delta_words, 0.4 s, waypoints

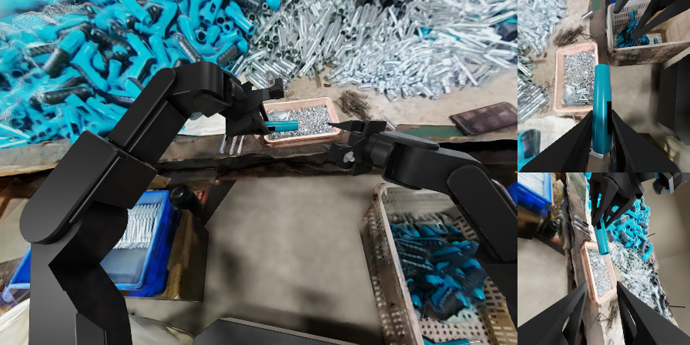R 117 416 321, -63 38 67, 20 -76 62, 44. L -22 424 363, 54 83 15, 2 17 -99, 26. Camera 1149, -7 86 50, 100 8 0

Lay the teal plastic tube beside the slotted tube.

R right 78 down 17 away 43 tipnear 15 cw 15 tipleft 10 close 6 L left 64 down 10 away 6 tipnear 3 ccw 26 tipright 2 close 26
